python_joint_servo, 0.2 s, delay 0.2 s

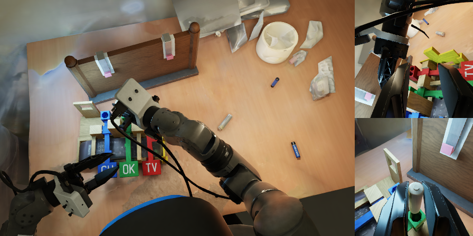R joints -40 -8 16 -14 23 56 -2, 366 12 126, 76 52 -40, 56 -83 -3, 13. L joints -27 65 -34 8 -23 -54 -40, 237 70 144, 14 -98 -15, -71 0 -71, 30. Camera 90 -14 687, 32 -14 -94, -40 -92 0
right.servo_j([-0.695, -0.131, 0.273, -0.243, 0.395, 0.971, -0.026])
right.gripper.move(0.013)
left.servo_j([-0.472, 1.134, -0.590, 0.134, -0.406, -0.942, -0.705])
left.gripper.move(0.030)

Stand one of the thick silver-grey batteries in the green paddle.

right.servo_j([-0.653, -0.143, 0.294, -0.251, 0.381, 0.930, -0.019])
right.gripper.move(0.000)
